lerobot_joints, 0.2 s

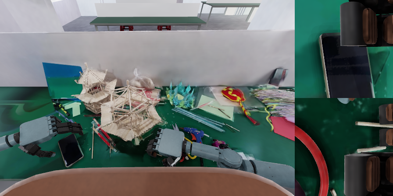R joints 124 -63 6 101 -36 -8 -110, 264 -62 17, -10 -9 -99, -71 -69 13, 36, tips -74 -74 107, -77 -119 114, -56 -132 113, -14 -82 62, 5 -92 54. L joints -61 -42 -123 100 -137 -70 -89, 312 390 64, -3 1 -100, 81 -58 -3, 119, tips -79 56 118, -106 188 105, -81 201 100, -12 82 61, 8 91 52. Torso joints 24. Base. Camera 57 -2 600, 72 -1 -70, -1 -100 0
{"right_j1.pos": 124.2, "right_j2.pos": -63.4, "right_j3.pos": 5.8, "right_j4.pos": 100.6, "right_j5.pos": -36.2, "right_j6.pos": -8.0, "right_j7.pos": -110.3, "right_grip.pos": 25, "right_thumb_x.pos": -73.6, "right_thumb_y.pos": -74.4, "right_thumb_z.pos": 107.3, "right_index_x.pos": -77.5, "right_index_y.pos": -118.9, "right_index_z.pos": 114.4, "right_middle_x.pos": -55.5, "right_middle_y.pos": -131.8, "right_middle_z.pos": 112.8, "right_ring_x.pos": -14.1, "right_ring_y.pos": -81.7, "right_ring_z.pos": 62.0, "right_little_x.pos": 5.5, "right_little_y.pos": -92.3, "right_little_z.pos": 53.7, "left_j1.pos": -61.2, "left_j2.pos": -42.3, "left_j3.pos": -122.8, "left_j4.pos": 100.1, "left_j5.pos": -136.7, "left_j6.pos": -70.1, "left_j7.pos": -89.5, "left_grip.pos": 81, "left_thumb_x.pos": -79.2, "left_thumb_y.pos": 56.1, "left_thumb_z.pos": 118.0, "left_index_x.pos": -105.8, "left_index_y.pos": 188.3, "left_index_z.pos": 104.8, "left_middle_x.pos": -81.5, "left_middle_y.pos": 201.4, "left_middle_z.pos": 100.2, "left_ring_x.pos": -12.1, "left_ring_y.pos": 82.3, "left_ring_z.pos": 60.6, "left_little_x.pos": 8.4, "left_little_y.pos": 91.2, "left_little_z.pos": 52.1, "t1.pos": 23.8, "forward.pos": 0.0, "left.pos": 0.0, "turn_left.pos": 0.0}

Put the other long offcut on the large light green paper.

{"right_j1.pos": 125.0, "right_j2.pos": -63.4, "right_j3.pos": 4.7, "right_j4.pos": 100.9, "right_j5.pos": -35.8, "right_j6.pos": -8.8, "right_j7.pos": -110.1, "right_grip.pos": 25, "right_thumb_x.pos": -73.6, "right_thumb_y.pos": -74.5, "right_thumb_z.pos": 107.2, "right_index_x.pos": -77.5, "right_index_y.pos": -118.9, "right_index_z.pos": 114.3, "right_middle_x.pos": -55.3, "right_middle_y.pos": -131.3, "right_middle_z.pos": 112.7, "right_ring_x.pos": -14.1, "right_ring_y.pos": -81.5, "right_ring_z.pos": 61.7, "right_little_x.pos": 5.4, "right_little_y.pos": -92.3, "right_little_z.pos": 53.7, "left_j1.pos": -61.2, "left_j2.pos": -42.3, "left_j3.pos": -122.8, "left_j4.pos": 100.1, "left_j5.pos": -136.7, "left_j6.pos": -70.1, "left_j7.pos": -89.5, "left_grip.pos": 82, "left_thumb_x.pos": -79.1, "left_thumb_y.pos": 56.4, "left_thumb_z.pos": 117.9, "left_index_x.pos": -105.7, "left_index_y.pos": 188.1, "left_index_z.pos": 104.9, "left_middle_x.pos": -81.4, "left_middle_y.pos": 201.3, "left_middle_z.pos": 100.3, "left_ring_x.pos": -12.1, "left_ring_y.pos": 82.5, "left_ring_z.pos": 61.1, "left_little_x.pos": 8.4, "left_little_y.pos": 91.4, "left_little_z.pos": 52.7, "t1.pos": 23.8, "forward.pos": 0.0, "left.pos": 0.0, "turn_left.pos": 0.0}
